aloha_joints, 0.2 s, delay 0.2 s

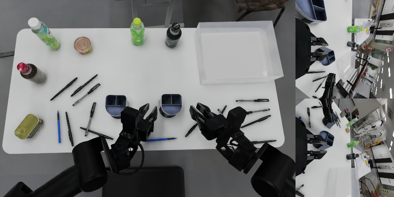R joints 12 -61 25 -122 -67 13 -14, 415 -198 144, 74 44 -51, 35 -90 -26, 25. L joints -13 32 -52 -117 61 25 39, 418 -30 144, 72 -47 -51, -40 -88 25, 24. Camera 302 6 847, 22 -4 -98, -4 -100 3
[-0.231, 0.559, -0.911, -2.036, 1.056, 0.435, 0.679, 0.23, 0.201, -1.059, 0.443, -2.123, -1.169, 0.219, -0.237, 0.24]

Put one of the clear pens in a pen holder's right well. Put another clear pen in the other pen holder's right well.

[-0.238, 0.580, -0.878, -2.059, 1.130, 0.491, 0.717, 0.24, 0.185, -1.087, 0.436, -2.137, -1.205, 0.274, -0.258, 0.25]
